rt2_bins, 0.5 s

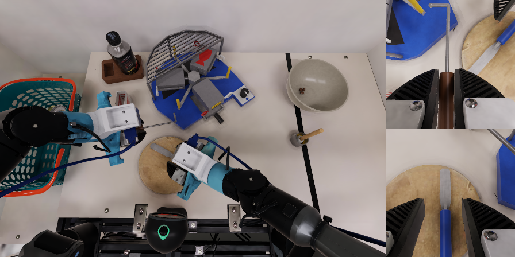R 219 24 78, 36 65 -67, 88 -47 1, 41. L 288 123 127, 27 -43 -86, -95 -23 -19, 15. Camera 145 -25 588, 30 0 -95, 1 -100 0

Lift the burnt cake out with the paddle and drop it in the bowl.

0 127 125 96 110 140 128 140 127 127 128 128 128 127 255
